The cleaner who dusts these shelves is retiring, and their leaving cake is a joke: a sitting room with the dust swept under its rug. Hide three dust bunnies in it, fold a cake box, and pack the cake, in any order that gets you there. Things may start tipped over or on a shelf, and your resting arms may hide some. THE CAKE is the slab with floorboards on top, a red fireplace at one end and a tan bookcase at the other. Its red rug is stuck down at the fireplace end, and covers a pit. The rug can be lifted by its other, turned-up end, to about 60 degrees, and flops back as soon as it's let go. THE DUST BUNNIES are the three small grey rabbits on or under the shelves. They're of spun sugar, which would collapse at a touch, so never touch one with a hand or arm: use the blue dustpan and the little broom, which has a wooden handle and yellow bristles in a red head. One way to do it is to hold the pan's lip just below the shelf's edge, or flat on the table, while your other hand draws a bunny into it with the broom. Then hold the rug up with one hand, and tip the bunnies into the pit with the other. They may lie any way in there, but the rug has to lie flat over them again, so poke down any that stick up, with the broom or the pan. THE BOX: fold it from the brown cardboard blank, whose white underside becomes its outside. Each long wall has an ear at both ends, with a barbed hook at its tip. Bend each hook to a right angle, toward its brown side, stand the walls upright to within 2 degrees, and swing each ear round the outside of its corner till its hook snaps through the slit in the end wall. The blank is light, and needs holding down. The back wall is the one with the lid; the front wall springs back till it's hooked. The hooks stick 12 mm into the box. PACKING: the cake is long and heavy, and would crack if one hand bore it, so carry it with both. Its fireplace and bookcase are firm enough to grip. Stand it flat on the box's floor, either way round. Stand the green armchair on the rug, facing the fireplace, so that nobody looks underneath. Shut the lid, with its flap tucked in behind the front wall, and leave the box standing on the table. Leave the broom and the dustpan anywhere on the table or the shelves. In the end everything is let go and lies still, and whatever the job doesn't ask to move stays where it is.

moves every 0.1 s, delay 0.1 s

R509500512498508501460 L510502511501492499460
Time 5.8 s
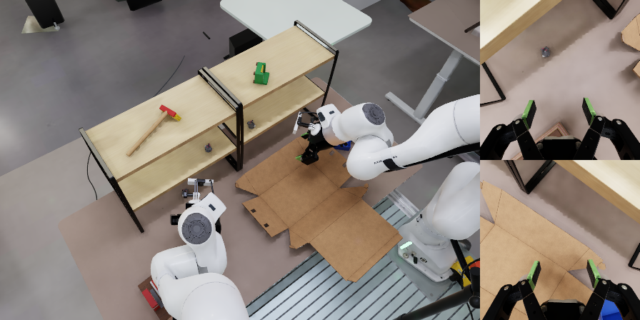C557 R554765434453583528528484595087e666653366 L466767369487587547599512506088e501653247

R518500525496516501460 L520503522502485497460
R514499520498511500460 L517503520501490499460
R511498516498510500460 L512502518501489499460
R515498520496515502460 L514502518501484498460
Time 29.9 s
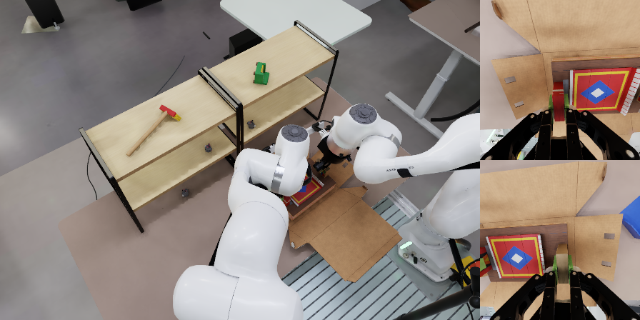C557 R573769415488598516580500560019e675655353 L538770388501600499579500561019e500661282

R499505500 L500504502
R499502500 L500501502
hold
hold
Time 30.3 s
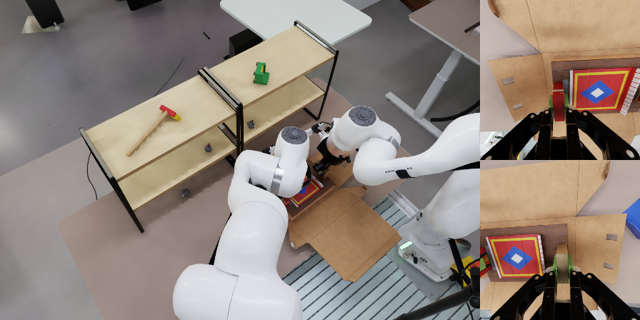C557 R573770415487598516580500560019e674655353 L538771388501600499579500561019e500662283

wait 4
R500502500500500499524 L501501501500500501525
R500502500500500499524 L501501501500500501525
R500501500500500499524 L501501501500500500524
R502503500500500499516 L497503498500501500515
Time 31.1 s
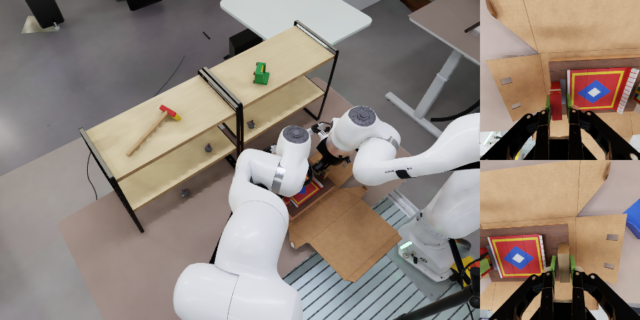C557 R572770415487598517580500560037e674655353 L539770389501600500579499561038e500662283

R503504501500500499506 L497504498500501500506
R503504501 L498503497
R502504501 L498503496
R503504501 L498503497
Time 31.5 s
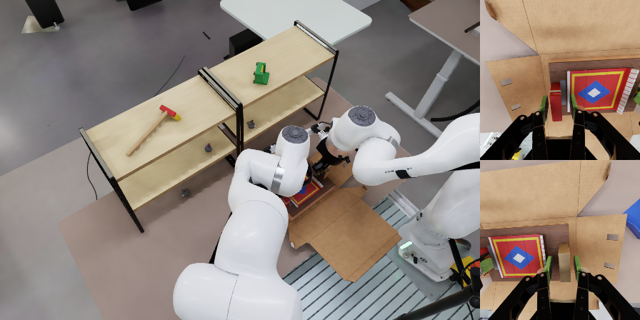C557 R572770415487598517580500560043e674655353 L538770389501600500579499561044e500662283

R503504501 L498503497
R503504501 L498503497
R503504501 L498503497
R502504501 L498503497
R501502501 L498501498
hold
R501492501 L500483499
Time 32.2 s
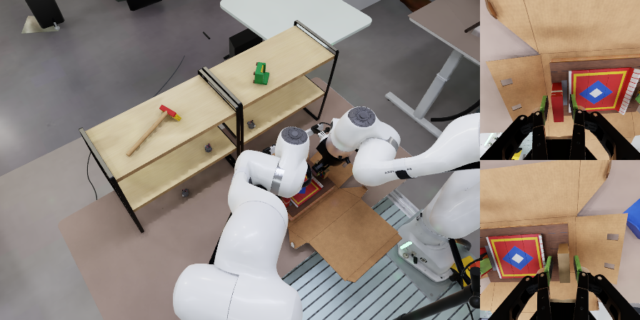C557 R573770415488598517580500560043e675655353 L538771389501600500580499561044e501661281

R501484501 L500467499
R503473501 L493448495500502501500
R503470500 L486444492501504501500
R507471503500497500500 L472451488504509500500
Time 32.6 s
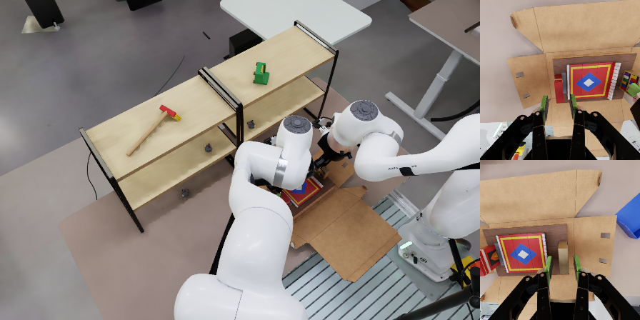C557 R573761416488598517580499560043e679656350 L535752388500600502581499558044e503658273

R510473506500494501500 L462458484506513500500
R519483513501491502500 L455464481508514500500
R523490516501489503500 L457464481508515499500
R526499519502488503500 L457464481508515499500
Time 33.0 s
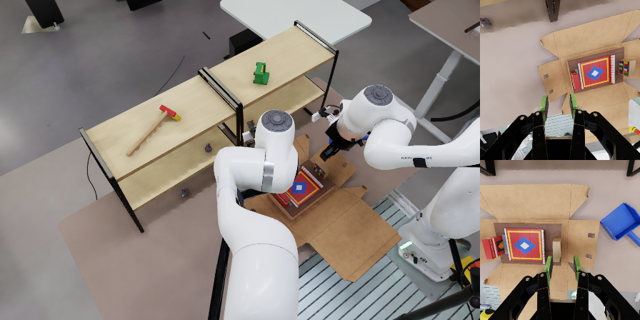C557 R579752420483597517572501569043e686659347 L518734381501599513592494539044e507654254

R525501519502487504500 L456465482508515500500
R525502519502487504500 L457464482508515500500
R525502519502487504500 L459464482507515499500
R525502519502488503500 L457464484507515499500
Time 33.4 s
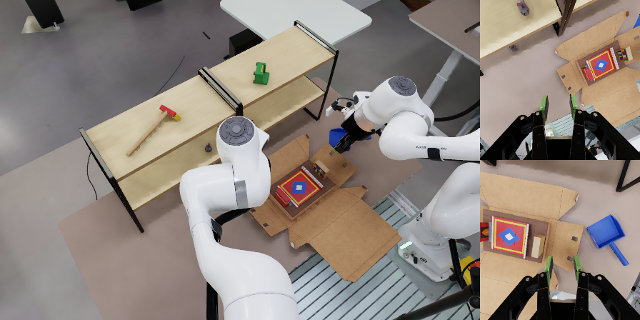C557 R589752429474595517558502582043e695662345 L499718375505597525598490517044e510654239

R524503519502488504500 L456465485508516500500
R524502520502487504500 L456465489509517500500
R525502519502487504500 L455465491509517499500
R525502519502487503500 L453467495508518499500
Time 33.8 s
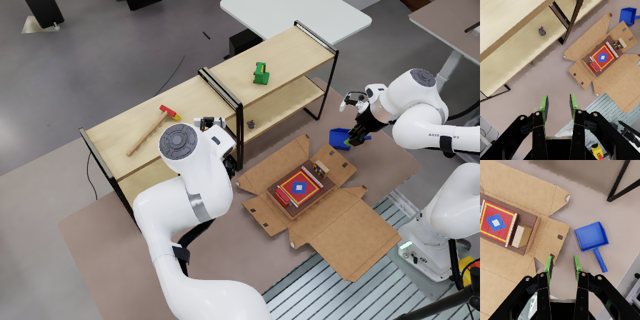C557 R599752437466593514542501591043e701665346 L479702370512592536599490491044e507655233

R525503519502488503500 L452468498509518500500
R525506519501489503500 L452468503509519500500
R525507519501489503500 L452468504510520499500
R524512517501492503500 L451471507509519499500
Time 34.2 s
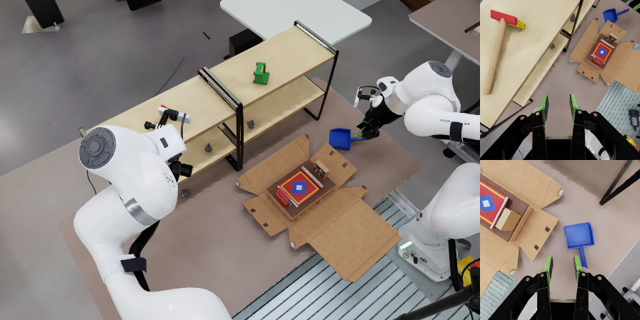C557 R610754445459591511525500597043e705667348 L458688369523586545593495463044e500654237

R522515516501494502500 L450474510509518499500
R517517513501496501500 L458487518506513500500
R514518511 L464497524503509500500
R510516508 L476507526501505500500
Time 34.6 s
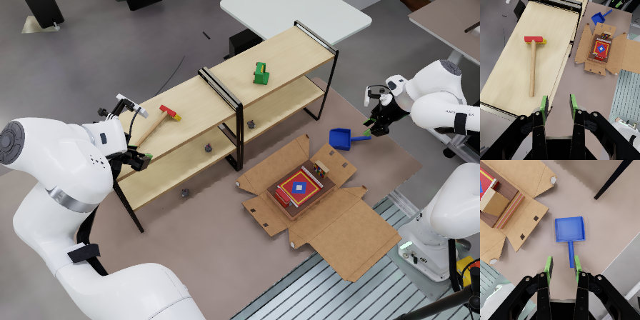C557 R617760451456590509520500598043e706666350 L440682376532582548584500445044e491654251

R509514507 L481509523
R507511505 L487510517
R507510504500499501500 L489509514
R505508503 L491507512
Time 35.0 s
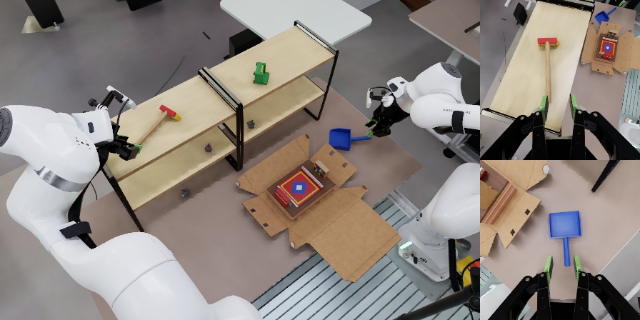C557 R620764453456589509520500598043e705665353 L433686384533581548583500444044e487656262

R504507502 L492506511
R503506502 L494505509
R503507502 L494505508
R502505501 L497503504
